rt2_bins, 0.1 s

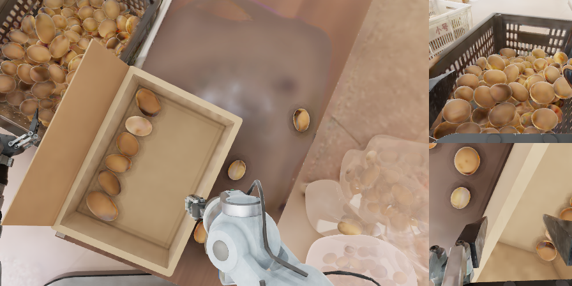R 337 -233 222, 9 8 -99, -4 100 8, 59. L 543 207 103, 95 -16 -27, -16 -99 0, 101. Camera 437 -155 1000, 2 -12 -99, 0 -99 12

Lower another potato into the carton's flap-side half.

0 121 117 126 127 130 121 92 128 128 128 128 128 128 0
